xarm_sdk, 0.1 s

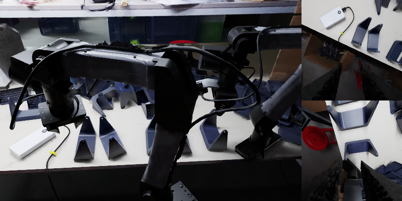R 110 -92 173, 3 6 -100, 76 -65 -1, 46. L 251 382 218, 35 -1 -94, -10 -99 -3, 46. Camera -252 432 616, 69 -46 -57, -55 -83 0
right.set_servo_cartesian([109.8, -92.5, 173.2, -179.4, -3.8, 49.4])
right.set_gripper_position(415)
left.set_servo_cartesian([251.0, 381.5, 218.3, -178.2, -20.4, -6.3])
left.set_gripper_position(415)

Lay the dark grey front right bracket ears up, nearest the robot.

right.set_servo_cartesian([107.7, -100.7, 180.3, -179.9, -2.8, 48.9])
right.set_gripper_position(418)
left.set_servo_cartesian([250.9, 381.4, 218.1, -178.2, -20.4, -6.3])
left.set_gripper_position(416)
